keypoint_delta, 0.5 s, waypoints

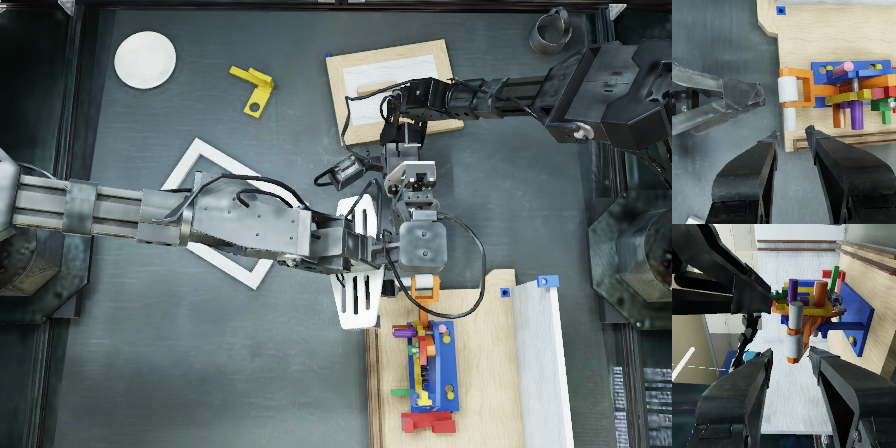R 109 746 111, 0 -3 -100, -2 100 -3, 26. L 70 720 80, 53 84 -10, 2 -13 -99, 20. Camera 857, 0 98 20, 100 0 0

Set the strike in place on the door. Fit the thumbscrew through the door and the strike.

R501505518498503500501494500 L488487501498500506498499497
